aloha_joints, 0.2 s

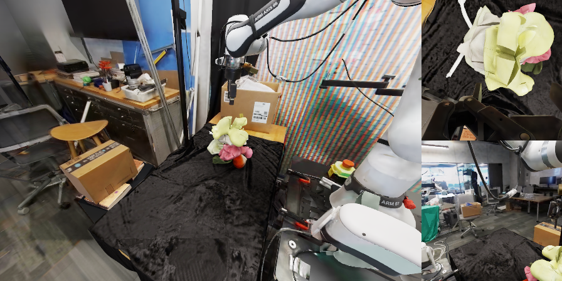R joints -21 13 4 -109 -1 122 -47, 581 -180 327, -1 0 -100, -51 86 0, 88. Camera 283 538 616, 41 -71 -57, -86 -51 2
[-0.369, 0.225, 0.076, -1.899, -0.016, 2.132, -0.820, 1.00]

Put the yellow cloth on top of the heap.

done
